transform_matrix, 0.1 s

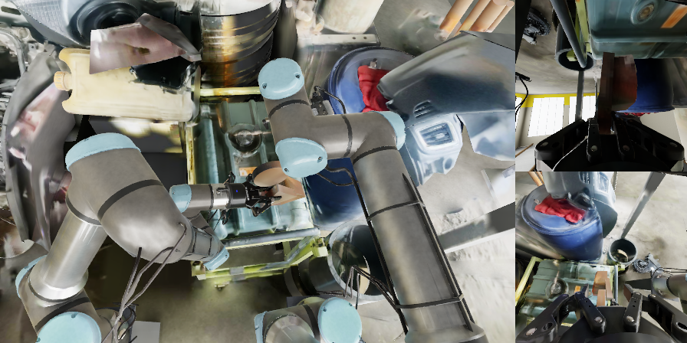R 399 -224 1064, 8 -36 -93, -98 -20 0, 76. L 374 -195 860, 15 -96 -25, 99 14 6, 27. Camera 12 -9 1707, 46 -14 -88, -6 -99 12
right matrix: 0.188 -0.979 0.078 0.399 -0.911 -0.203 -0.358 -0.224 0.367 -0.004 -0.930 1.064; gripper: 0.076
left matrix: 0.020 0.988 0.153 0.374 0.258 0.143 -0.956 -0.195 -0.966 0.058 -0.252 0.860; gripper: 0.027

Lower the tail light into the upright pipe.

right matrix: 0.285 -0.957 0.053 0.400 -0.888 -0.284 -0.361 -0.163 0.361 0.056 -0.931 1.056; gripper: 0.075
left gripper: 0.000
